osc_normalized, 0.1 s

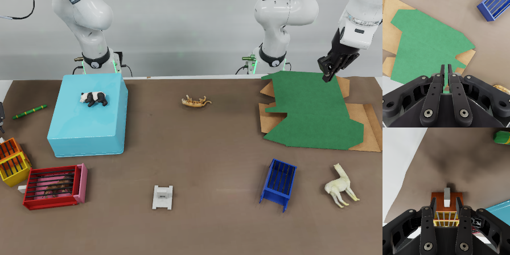R 455 -679 58, 47 33 -82, -58 81 0, 39. L 434 421 288, 0 0 -100, 34 -94 0, 8. Camera 1052 -30 889, -59 4 -81, 4 100 2

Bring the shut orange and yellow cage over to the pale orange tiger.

[0.010, 0.007, -0.016, 0.000, 0.000, 0.000, 0.12, 0.000, 0.000, 0.000, 0.000, 0.000, 0.000, 0.81]
